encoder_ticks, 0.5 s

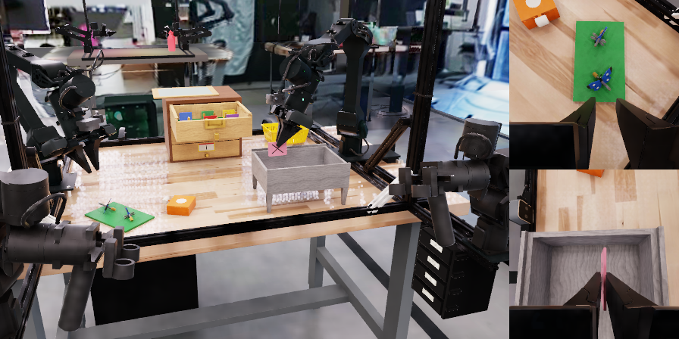R joints 39 90 70 -44 12 39, -199 -141 152, -9 47 -88, 99 -5 -13, 2. L joints -50 47 35 -49 -1 0, -157 327 113, -35 -30 -89, -65 76 0, 18. Camera -1255 228 503, 90 -26 -36, -27 -96 0
2489,3074,2844,1547,2189,2496,2,1479,2588,2442,1487,2041,2049,18

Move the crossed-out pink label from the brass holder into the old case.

2540,3078,2771,1623,2204,2544,0,1479,2588,2442,1487,2041,2049,18
